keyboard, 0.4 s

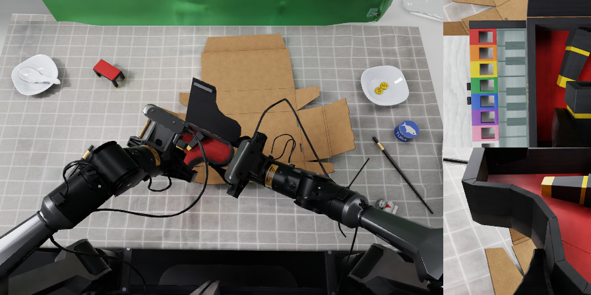R -12 690 232, -77 43 47, 46 -14 88, 55. L -102 650 218, 27 88 39, 85 -3 -52, 13. Camera 856, -2 94 34, 100 2 0

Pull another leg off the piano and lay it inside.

R> d1 f1 s1 i1 x15 L> f2 w1 j1 x13
